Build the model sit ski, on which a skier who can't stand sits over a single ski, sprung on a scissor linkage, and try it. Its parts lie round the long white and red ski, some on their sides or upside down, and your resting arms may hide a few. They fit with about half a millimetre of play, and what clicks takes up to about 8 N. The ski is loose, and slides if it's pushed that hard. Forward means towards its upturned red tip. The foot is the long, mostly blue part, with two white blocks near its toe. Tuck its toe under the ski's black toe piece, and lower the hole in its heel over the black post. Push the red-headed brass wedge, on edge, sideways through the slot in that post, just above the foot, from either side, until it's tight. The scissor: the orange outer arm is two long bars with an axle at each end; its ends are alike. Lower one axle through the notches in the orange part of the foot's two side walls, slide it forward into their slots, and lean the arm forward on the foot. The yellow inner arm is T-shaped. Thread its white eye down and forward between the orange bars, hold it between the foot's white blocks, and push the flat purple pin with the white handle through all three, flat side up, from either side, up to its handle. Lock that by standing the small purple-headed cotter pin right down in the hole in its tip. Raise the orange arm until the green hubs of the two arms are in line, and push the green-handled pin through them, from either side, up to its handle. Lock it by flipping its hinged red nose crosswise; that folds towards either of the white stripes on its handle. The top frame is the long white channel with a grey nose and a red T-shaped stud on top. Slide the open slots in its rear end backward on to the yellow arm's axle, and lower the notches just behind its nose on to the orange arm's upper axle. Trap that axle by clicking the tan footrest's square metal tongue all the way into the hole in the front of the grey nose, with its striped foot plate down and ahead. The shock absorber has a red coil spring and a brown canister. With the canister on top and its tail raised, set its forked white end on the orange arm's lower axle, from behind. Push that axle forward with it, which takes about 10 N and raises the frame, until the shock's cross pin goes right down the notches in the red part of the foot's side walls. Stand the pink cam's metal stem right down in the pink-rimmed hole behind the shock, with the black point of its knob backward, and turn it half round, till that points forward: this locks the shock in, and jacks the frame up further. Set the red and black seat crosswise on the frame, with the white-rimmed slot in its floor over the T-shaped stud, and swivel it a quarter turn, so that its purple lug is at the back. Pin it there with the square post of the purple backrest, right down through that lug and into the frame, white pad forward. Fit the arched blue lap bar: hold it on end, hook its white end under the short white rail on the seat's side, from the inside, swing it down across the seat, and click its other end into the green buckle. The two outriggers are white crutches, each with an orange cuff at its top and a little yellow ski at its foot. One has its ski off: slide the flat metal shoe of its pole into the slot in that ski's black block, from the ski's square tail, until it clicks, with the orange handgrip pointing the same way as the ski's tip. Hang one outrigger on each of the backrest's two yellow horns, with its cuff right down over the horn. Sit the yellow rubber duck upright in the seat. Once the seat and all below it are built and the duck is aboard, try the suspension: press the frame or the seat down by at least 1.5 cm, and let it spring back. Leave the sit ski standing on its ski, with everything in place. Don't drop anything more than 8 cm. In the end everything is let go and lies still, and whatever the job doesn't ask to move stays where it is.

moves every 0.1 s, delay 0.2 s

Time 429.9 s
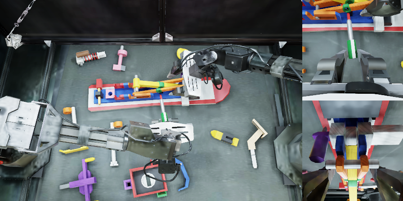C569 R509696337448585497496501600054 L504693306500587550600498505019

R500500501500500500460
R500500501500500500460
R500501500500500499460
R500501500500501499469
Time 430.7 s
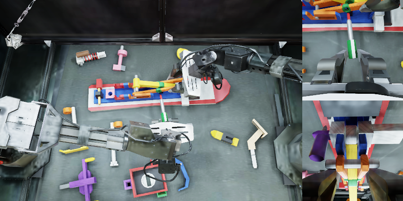C569 R509696337448585497496501600033 L504693306500587550600498505019

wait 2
R501499500500501498490 L499500501500502500490
R502497500500500497490 L499500502499505500490
R501496500500500496490 L499500502499506500490
R501495501501500495490 L499500503499507500490
R502495501501501495490 L499501502499504501490
R502494501501500494490
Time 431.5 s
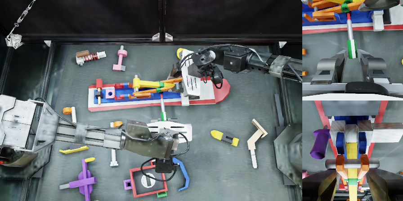C569 R509695337451587497496501600033 L503693307503587549600498498019

R504494501500500494490
R504494501500500494490
R503494501501500494490
R503494501501500494490
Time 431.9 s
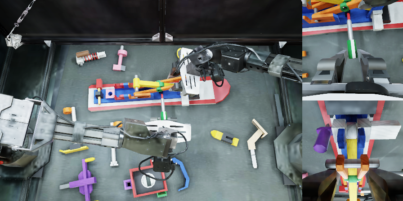C569 R510693337457590497496501600033 L503693307503587548600498497019

R501495500501500496490
R501498501
hold
hold
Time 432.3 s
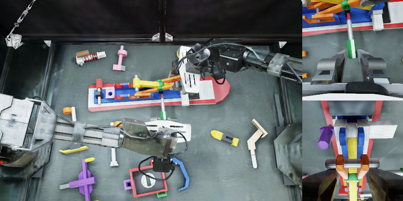C569 R510692337462592498496501600033 L503693307503588548600499497019

hold
R501499500
hold
hold
hold
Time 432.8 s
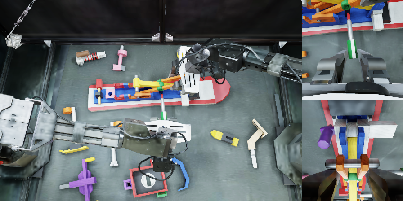C569 R510692337462592498496501600033 L503693307503588548600499497019

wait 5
R502499500 L500500501501501499490
R502499500 L500500502
R502499500 L499501503
R502500500 L497501504
R502499500 L496501505
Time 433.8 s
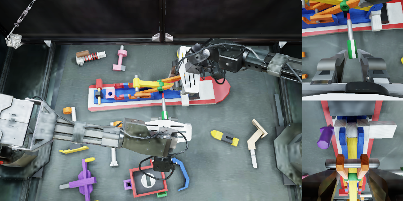C569 R510692337462592498496501600033 L504693308504587549600497496019

R502499500 L496500505
R502500500 L496500503
L496500501
L496500500
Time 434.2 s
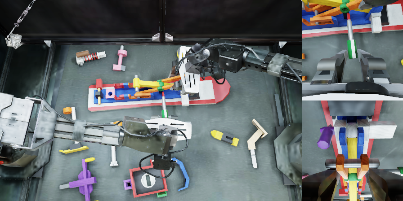C569 R510692337462593498496501600033 L504693309504587549600497496019

L497500500
L497499500
L498499499
L498499499
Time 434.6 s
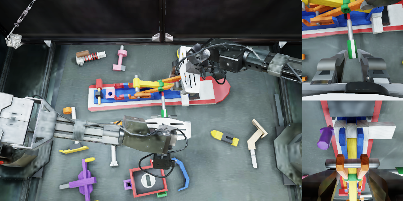C569 R511692337462593498496501600033 L503694309504587549600498496019

L498499500
L498498500
L498499500
L499498499
hold
L499498500
L499498500
hold
L499498499
L499498500
hold
L500498500
L499498500
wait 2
L499499501
L498498502500501501490
L498499504
L498499505
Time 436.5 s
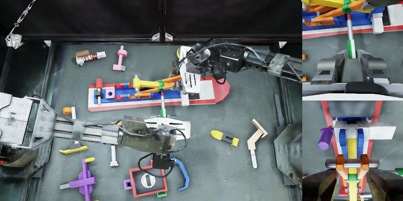C569 R511692337462593498496501600033 L503693309504587549600498495019

L499499506
L500500506
L499500505
L499500505
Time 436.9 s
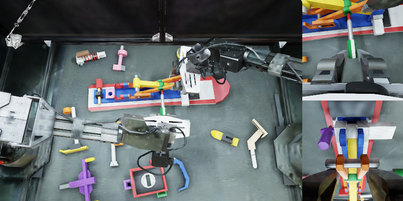C569 R511692337462593498496501600033 L502693311503587549600499495019

L499500506
L499500506
L499500506
L499500507
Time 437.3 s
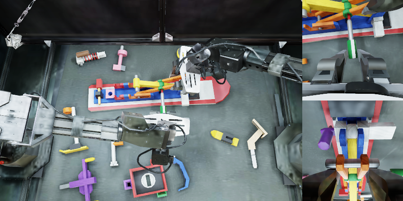C569 R511692337462593498496501600033 L502693312504587549600499495019

L499501506
L499501503
hold
hold
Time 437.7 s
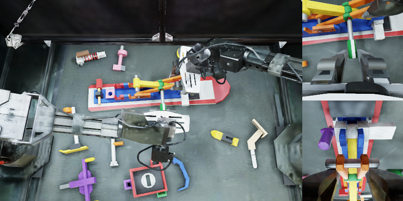C569 R511692337462593498496501600033 L502693314504587549600499495019

hold
R500500500500500500506 L499500503500500500506
L499500505
L498500508
L498500510501499501500
L498500511
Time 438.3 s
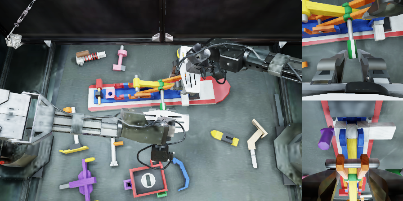C569 R511692337462593498496501600033 L502693315504587549600499495019

L499500510
L500500509
L499500509
L499501507
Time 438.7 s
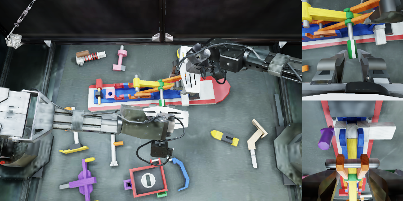C569 R511692337462593498496501600033 L502693318503587549600500495019

L500500505
L501500502
hold
hold
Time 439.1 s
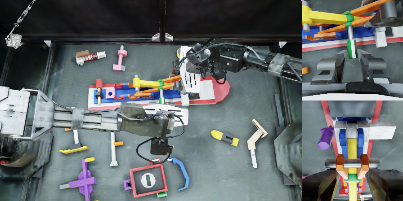C569 R511692337462593498496501600033 L502693319503587549600499495019

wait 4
R500500500500500500521
R500500500500500500521
R500500500500500500513
hold
hold
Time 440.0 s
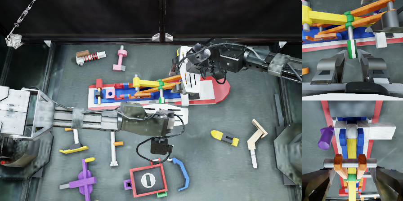C569 R511692337462593498496501600053 L501693320503587550600500496019

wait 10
R500499500 L499500500500500500490
R500498500
R505487500
R509475501
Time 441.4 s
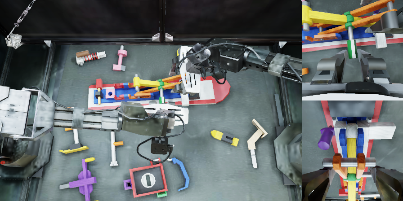C569 R511692337462593498496501600053 L502693320503587550600499496019

R506465507495500502500 L500499503
R502461513490500503500 L500499506501499501490
R499465514490500504500 L500500507
R491483517486498506500 L499500510
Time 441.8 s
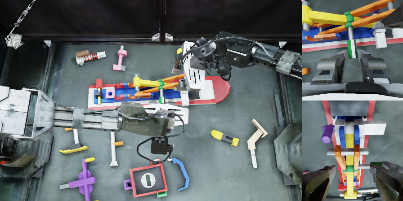C569 R513682338461592492495507600053 L502693320502587550600500496019

R482498519482496508500 L498499514
R482513521483497509500 L498499515
R486518518487498508500 L497500514
R489519514491499507500 L497500511
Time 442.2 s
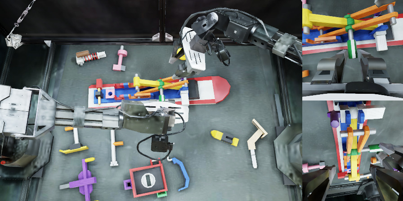C569 R510678343454585475490523597053 L501693323502586550600500496019

R491513509494499504500 L497499511
R493511508495500504460 L497499512
R494509509496500504460 L497499514
R495509510496500504461 L497500515
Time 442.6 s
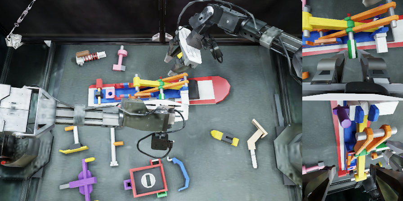C569 R507683346449580467487531594040 L502693323502587550600500496019

R495508509497500503481 L497499516
R497505506 L497499518
R498503503 L497499521
R498502503 L496499524
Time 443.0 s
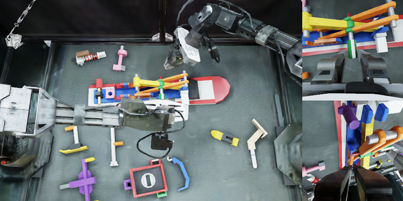C569 R506685348447577464486533593000 L502693323502587550600501495019

R498501503 L496499526
R498502503 L496499526
R499502503 L495498524501497500490
R498501503 L494498523502497500490
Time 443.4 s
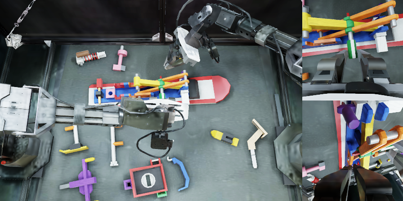C569 R506685348447577464486533593000 L502693323503587549600500494019

R499502503 L495498523501497500490
R498502503 L494499523502497500490
R498501503 L495498523501497500490
R498501503 L494498523502497500490
R499502503 L494498523502497500490
R499502503 L494499523502497500490
R499502502 L494499523502497500490
R498501503 L495498523502497500490
R499502503 L495498523501497500490
R498502503 L494498523502497500490
R498502503 L494498523502497500490
R498501503 L495498523502497500490
R499503502 L494498523502497500490
R498502503 L494498523502497500490
R498501503 L494498523502497500490
R500500500 L500500500500500500490
R500500500 L500500500
hold
hold
hold
L500499500
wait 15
L498499503500503501490
L495499507501506502490
L495500509503504502490
L496500512505501501490
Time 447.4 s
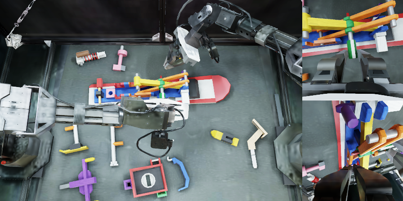C569 R506685348446576464486534593000 L502693323503587549600501492019

L497501514506497501490
L497501515506495501490
L497502516503494502490
L498501516501493501490
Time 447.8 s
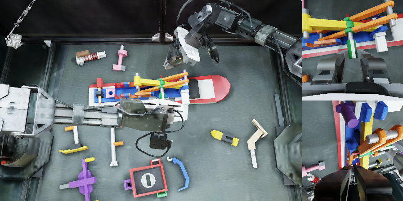C569 R506685348446576464486534593000 L502693324503585552600501493019

L497500517498493501490
L497499518496493500490
L496499517494496500490
L494499518494498500490
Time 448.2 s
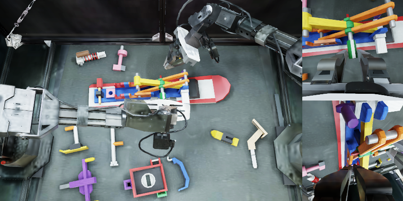C569 R506685348446576464486534593000 L503692324500586551600501497019

L494499519495500499490
L494499520496501499490
L493499520499503499490
L492500516501504500490
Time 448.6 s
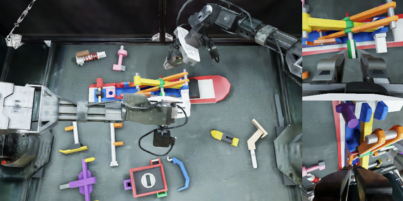C569 R506685348446576464486534593000 L502692325501589545600501496019

L494500508504503500490
L494501506505500501490
L495500508504498501490
L496500509503496501490
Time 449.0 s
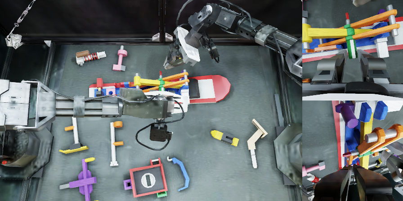C569 R506685348446576464486534593000 L502693328503588548600501493019

L496501508502497501490
L496501508501498501490
L496501508
L496501507
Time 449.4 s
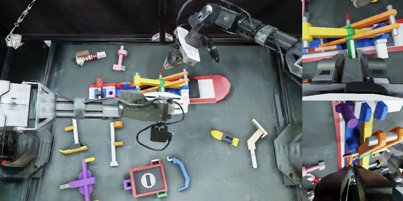C569 R506685348446576464486534593000 L502692328503587549600500494019

L496501507
L496502508
L496501508
L496501508
L497501507
L496501507
L496501507
L497502507
L496501507
L497502507
L497501507
L497502507
L498501505
L499500502
L500500499500500500490
L500500499
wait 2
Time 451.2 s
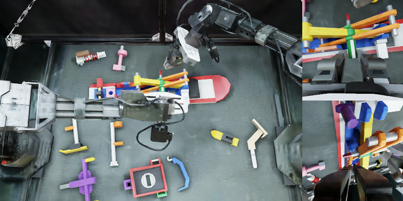C569 R506685348446576464486534593000 L502692328502587549600501494019

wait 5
R500501500498500502500
R501503499496499504500
R502504500491499510500
R503507502487499515500
R502507505486501518500
R501504507486502519500
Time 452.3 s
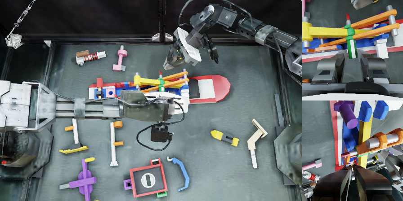C569 R506685348439567457479538590000 L502692328502587549600501494019

R497505504490503513500
R494505500494502506500
R493505496497501503500
R492505494
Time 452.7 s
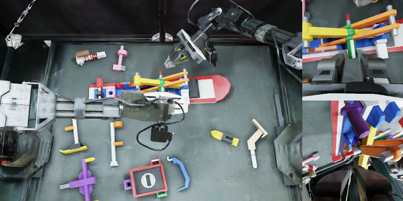C569 R506687350428551453475544586000 L502692328502587549600501494019

R492507492
R491506492
R494506493
R495503494
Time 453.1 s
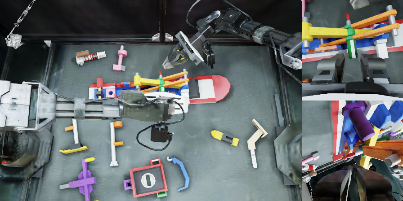C569 R504688350427550453475544586000 L502692328502587549600501494019

R497503496
R498503497
R498502496
R498501496
R497501496
R498501497
R498501497
R499501497
R499501497
R499502497
R499501497
R499501497
R499502498
R499502497
R499501498
R499501497
R499501497
R499501497
R499500498
R499500498
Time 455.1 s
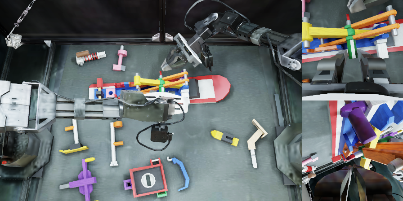C569 R503689349427549452475545586000 L502692328502587549600501494019

R499501498
R499501498
R499501498
hold
hold
R499500498
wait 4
R499502500
R498504501
R498507501
R498507502
R497506502
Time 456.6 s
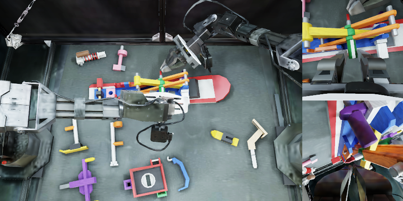C569 R503691348427549452474546585000 L502692328502587549600501494019

R497506502
R496505502
R496504502
R495503501
